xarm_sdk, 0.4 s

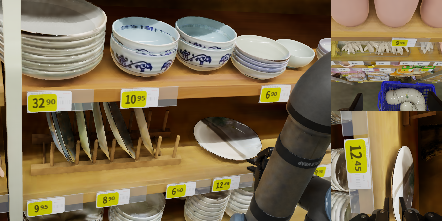R 530 -593 43, 90 2 -43, 43 -4 90, 16. L 374 365 419, 46 -2 -89, 2 -100 3, 88. Camera -138 13 707, 75 -37 -54, -34 -93 17
right.set_servo_cartesian([530.0, -593.1, 42.6, 115.5, -2.3, 89.9])
right.set_gripper_position(158)
left.set_servo_cartesian([374.5, 365.0, 418.5, 178.1, -27.4, 1.9])
left.set_gripper_position(850)

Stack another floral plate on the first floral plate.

right.set_servo_cartesian([506.7, -496.2, 82.4, 116.6, -26.7, 83.2])
